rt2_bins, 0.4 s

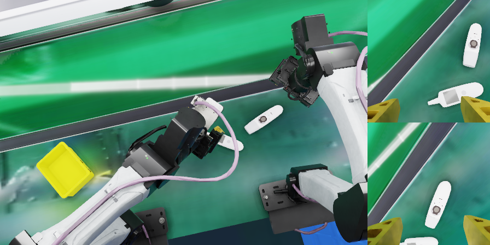R 243 -251 153, 22 -2 -98, -74 -66 -15, 57. L 203 -27 144, 47 -52 -71, -76 -65 -3, 57. Camera -4 7 877, 29 2 -96, -21 -97 -9

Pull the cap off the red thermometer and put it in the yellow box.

0 125 130 109 143 153 105 105 119 91 105 132 133 98 104
